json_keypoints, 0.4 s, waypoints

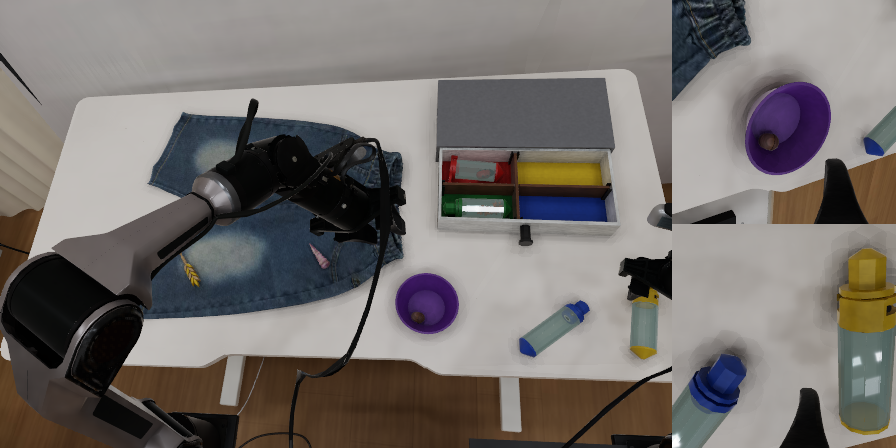R 228 -348 97, -1 0 -100, -30 -95 0, 56. L 293 40 197, 0 -51 -86, 9 -86 51, 41. Camera 1 1 856, 41 15 -90, 5 -99 -14
{"right": {"points": [229.0, -348.4, 217.3, 239.3, -311.7, 97.3, 216.2, -384.0, 97.2]}, "left": {"points": [292.9, 100.6, 300.6, 295.4, 13.4, 212.7, 290.1, 65.9, 181.8]}}

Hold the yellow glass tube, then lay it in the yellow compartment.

{"right": {"points": [209.4, -355.5, 213.9, 216.9, -318.2, 93.8, 200.0, -392.3, 93.9]}, "left": {"points": [292.9, 100.5, 300.5, 295.4, 12.9, 212.9, 290.0, 66.2, 181.5]}}
